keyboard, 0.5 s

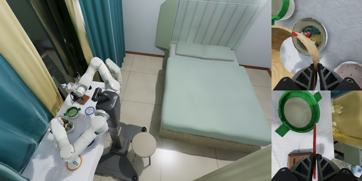R -675 1314 938, -53 84 13, -80 -55 25, 4. L -733 1354 604, -21 95 23, 64 31 -70, 3. Camera 1519, 0 78 63, 100 0 0

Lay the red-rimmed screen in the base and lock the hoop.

R> a4 f9 s26 i2 q2 j6 x4 L> x3
